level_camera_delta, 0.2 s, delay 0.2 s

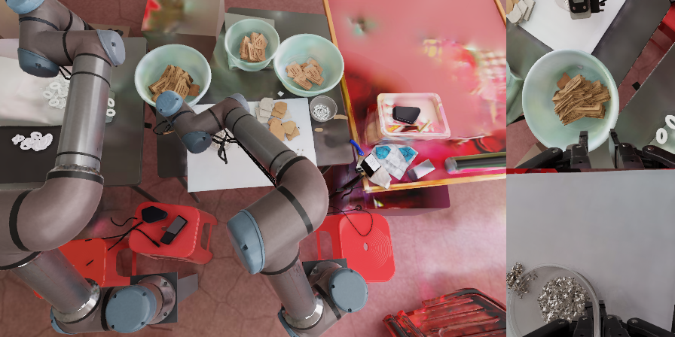R -136 1038 440, 26 97 5, -95 26 -20, 8. L -411 797 613, 23 95 22, -72 32 -61, 25. Camera 1108, 4 95 30, 100 -4 0

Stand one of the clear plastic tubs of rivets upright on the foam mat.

R500520500500500500492 L500500500500500500500
